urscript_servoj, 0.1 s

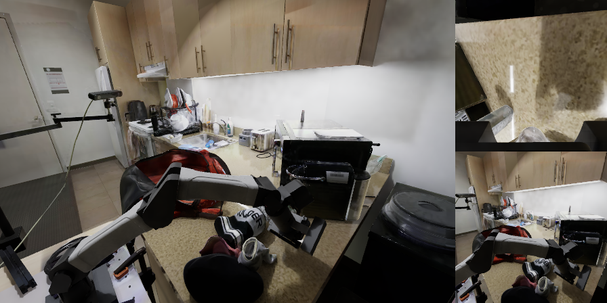R joints -33 149 135 -45 -14 61, 543 -262 221, 55 -7 -83, -84 -1 -55, 31. Camera 83 -510 689, 63 70 -35, 73 -68 -4
servoj([-0.5814, 2.6062, 2.3556, -0.7874, -0.2486, 1.0666])
rq_move(148)

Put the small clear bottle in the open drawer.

servoj([-0.5954, 2.4838, 2.3959, -0.8360, -0.1625, 0.9989])
rq_move(192)
